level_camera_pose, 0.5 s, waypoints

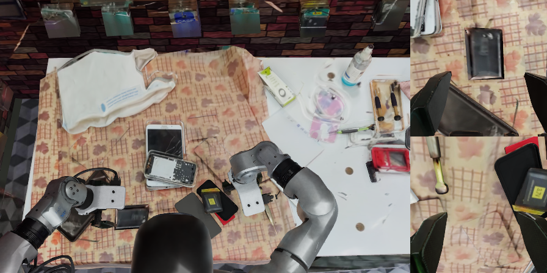R 95 941 274, 5 100 0, -97 5 -25, 62. L -216 926 214, 43 90 -1, -2 -1 -100, 71. Camera 1027, 0 92 40, 100 0 0
R524735318505600500403505475062 L446731303543590499498499400071

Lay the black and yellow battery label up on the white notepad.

R505737314507600495402506484063 L446731303542591499498500400072
